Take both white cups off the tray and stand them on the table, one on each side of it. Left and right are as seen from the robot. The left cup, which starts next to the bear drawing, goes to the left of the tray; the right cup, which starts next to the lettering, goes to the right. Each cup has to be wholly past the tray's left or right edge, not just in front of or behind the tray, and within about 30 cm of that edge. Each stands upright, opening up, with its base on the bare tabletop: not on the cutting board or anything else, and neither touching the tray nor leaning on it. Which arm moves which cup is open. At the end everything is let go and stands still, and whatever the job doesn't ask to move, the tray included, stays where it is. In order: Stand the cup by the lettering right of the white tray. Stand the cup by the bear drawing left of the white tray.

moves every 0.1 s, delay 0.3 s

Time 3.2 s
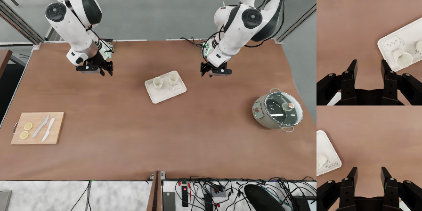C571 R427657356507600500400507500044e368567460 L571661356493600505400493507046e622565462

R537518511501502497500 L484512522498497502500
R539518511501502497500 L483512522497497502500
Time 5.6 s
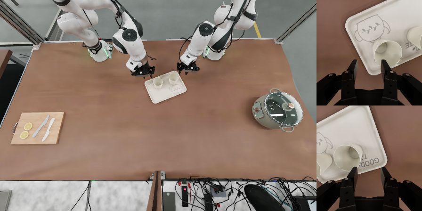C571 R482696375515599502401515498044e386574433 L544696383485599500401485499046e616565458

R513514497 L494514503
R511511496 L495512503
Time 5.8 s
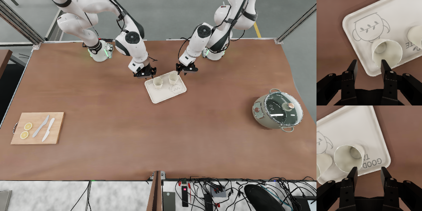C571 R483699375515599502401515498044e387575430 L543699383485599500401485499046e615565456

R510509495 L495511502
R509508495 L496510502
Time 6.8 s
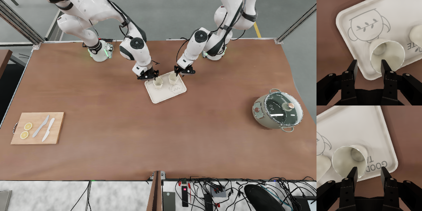C571 R487707376515599502401515498044e391578425 L541705384484599501401484498046e613566450

R501500498 L499502501
L499502501
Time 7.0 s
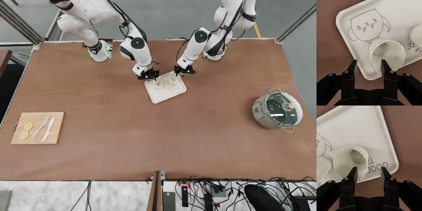C571 R488706375515599501401515499044e391578425 L541705384484599501401484498046e613566450

hold
hold
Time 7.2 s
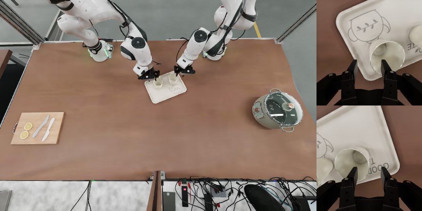C571 R488706375515599500401515499044e392579425 L540705384485599500401485498046e613566450

hold
hold
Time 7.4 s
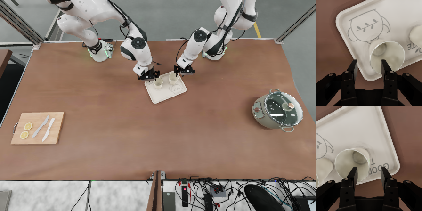C571 R488707374515599500401515499044e392579425 L540705384485599500401485498046e613566449

hold
R500503501 L500502500
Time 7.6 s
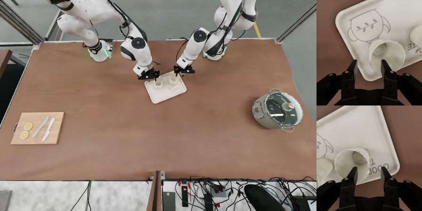C571 R488707374515599500401515499044e392579425 L540705384485599500401485498046e612566449

R501506501 L499505500
R501509501 L499508500
R501511501 L498510500
R501511500 L498511501
R501511500 L498511501
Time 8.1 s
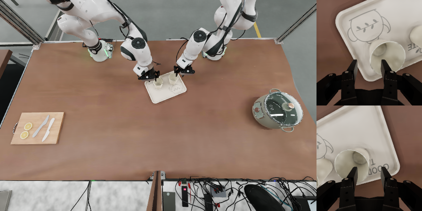C571 R488707374515599500401515499044e392579425 L540706384485599500401485498046e612566448

R501511500 L498511500
R502510500 L498511500
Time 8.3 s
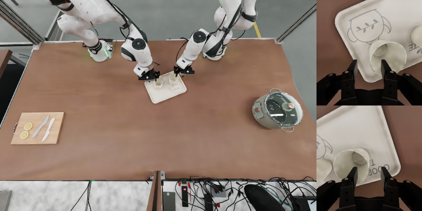C571 R488709375515599500401515499044e393580424 L540708384485599500401485498046e612566447

R502510500 L498510500
R502510500 L498510500
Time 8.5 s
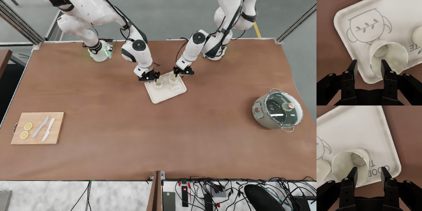C571 R488711374515599500401515499044e393580423 L540709384485599500401485498046e611567445

R502510500 L498510500
R503510499 L498510499
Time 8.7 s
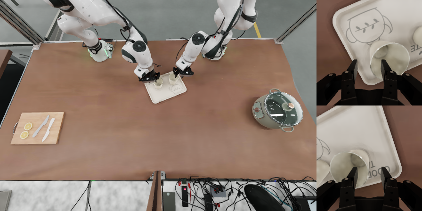C571 R489712375515599500401515499044e394581422 L540711384485599500401485498046e610567444

R503510499 L498510499
R503510499 L498510499
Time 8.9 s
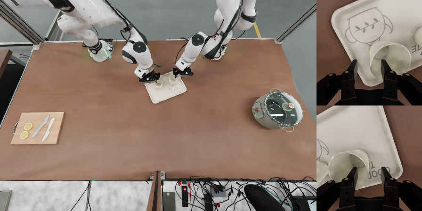C571 R489714375515599500401515499044e394582422 L539712385485599500401485498046e610568442

R503509499 L499509498
R502506499 L499506498
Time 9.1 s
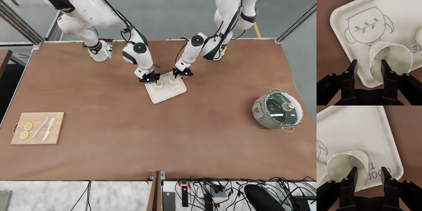C571 R489715375515599500401515499044e395582421 L539714385485599500401485498046e609568441

R502503499 L500503497
L500501497
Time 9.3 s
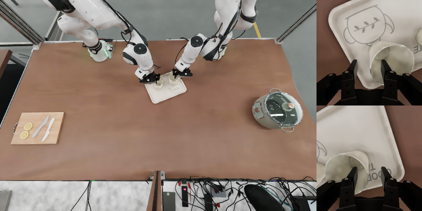C571 R489717375515599500401515499044e396583420 L539715385485599500401485498046e609568439

L500500496
L500499496
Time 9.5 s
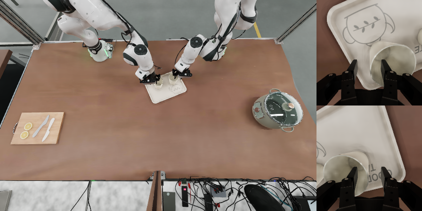C571 R489718375515599500401515499044e396583420 L539716385485599500401485498046e609569438

L500499496
L500499496
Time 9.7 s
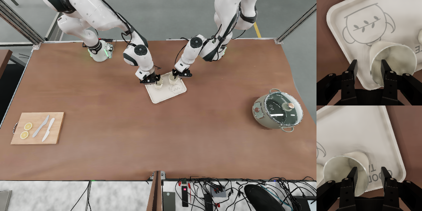C571 R490718374515599500401515499044e396584420 L539716385485599500401485498046e608569438

L500499497
L499500498
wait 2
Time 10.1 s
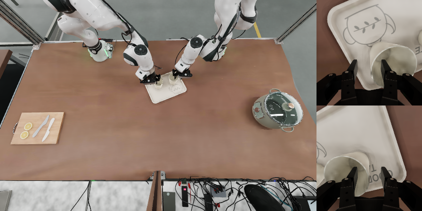C571 R490717374515599500401515499044e396584420 L539716385485599500401485498046e609569438

hold
hold
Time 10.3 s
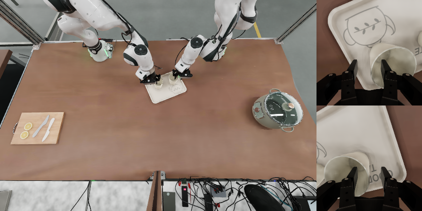C571 R490717374515599500401515499044e396584420 L539716384485599500401485498046e609569438

hold
hold
hold
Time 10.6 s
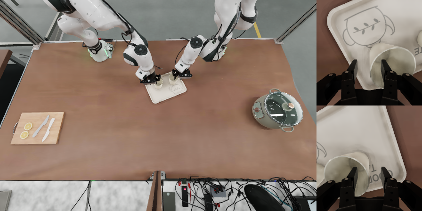C571 R490717374515599500401515499044e396584420 L538716384484599500401484498046e608569438

hold
R499499500500499499460 L501499500501501500460
R499499500500499499460 L501498500501501500460
R499499500500499499460 L501498500501501500460
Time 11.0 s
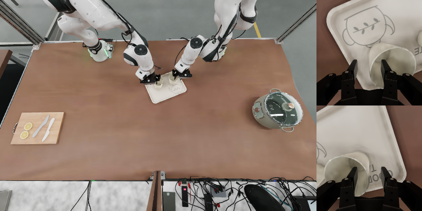C571 R490717374515599500401515499044e396584420 L538716384484599500401485498046e608569437

R499498500500499499475 L501498500500500500470
R499498501500499499491 L502498500500500500485
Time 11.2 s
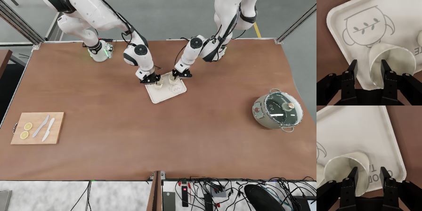C571 R490717374515599500401515499025e396584420 L538716384485599500401485498030e608569437

R499498501500499500494 L502498500500500500495
R497482501500499500494 L503483500500500500495
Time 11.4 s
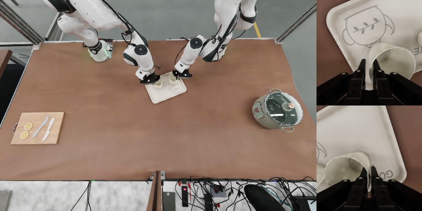C571 R490717374515599500401515499006e396584420 L538716384485599501401485498006e608569437

R496467501500499500494 L504467500500500500495
R483461499 L517461500
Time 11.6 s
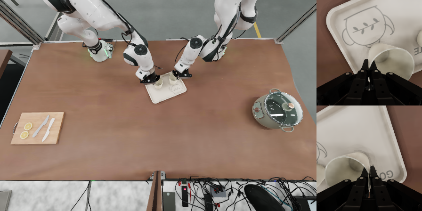C571 R490717374515599500401515499006e396584420 L538716384485599501401485498005e608569437

R468460500 L531459500
R456465501 L543462501
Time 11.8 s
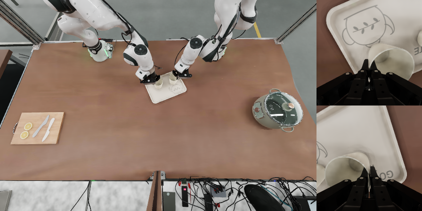C571 R490716374516599499401516498006e395583420 L538715384485599502401485497005e609568439

R446477504 L554473502497500500495
R442486506 L559483503497500499495
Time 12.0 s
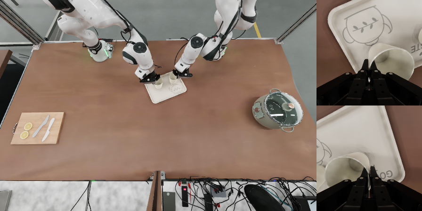C571 R489710372516599498401516497006e393581422 L539710384484599503401484497005e611567443

R441492507 L561490504
R454494508 L549494504
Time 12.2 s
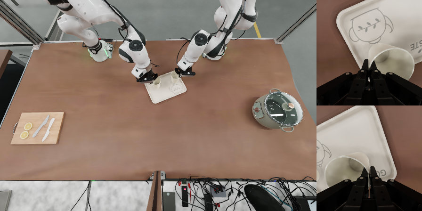C571 R482706370516599498401516497006e389578426 L545706384484599503401484498005e614566450

R456494507 L547495504
R457493506 L548494504
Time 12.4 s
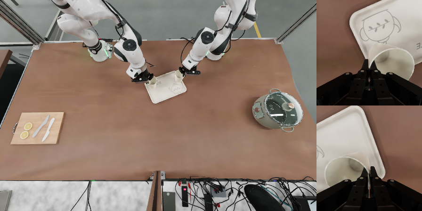C571 R474706369515599499401515497006e386575429 L553705384485599503401485498005e616565455

R453493504 L552494503
R460493503 L545493503
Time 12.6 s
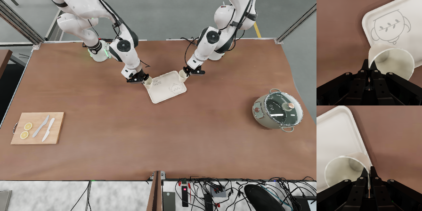C571 R468706369514599500401514497006e384574431 L559705384485599503401485498005e618565458

R458496502 L546497504
R457500502 L546500504
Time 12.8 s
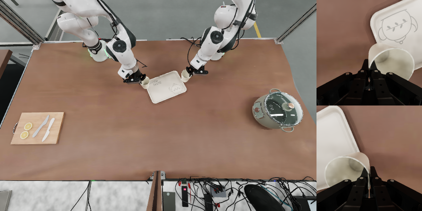C571 R462706369514599500401514497006e382572433 L565705384486599503401486498005e620565461

R455503502 L548504505
R462502502 L541503504
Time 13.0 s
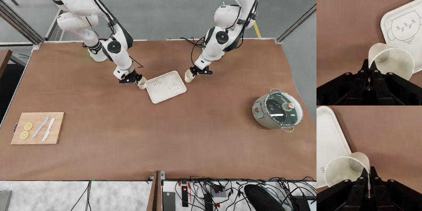C571 R456706368514599500401514497006e380571436 L571705384486599503401486498005e621565463

R473508503 L530509503497499501495
R484512504 L520513501496499501495
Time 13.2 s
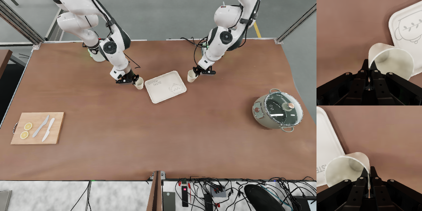C571 R450707368514599500401514497006e379571437 L577706384486599503401486498005e622565464

R491515505 L514517500496499501495
R494516504 L511518500497500501496
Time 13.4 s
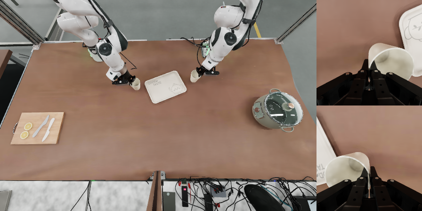C571 R445709367514599500401514497006e378570438 L582708385486599504401486498005e623565465

R496516503 L508519500
R497515501 L506518499
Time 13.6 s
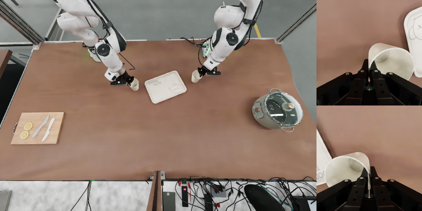C571 R443711367514599499401514497006e378570438 L583709385485599502401485498005e623565465

R498514500 L505516499
R498512500 L504515499
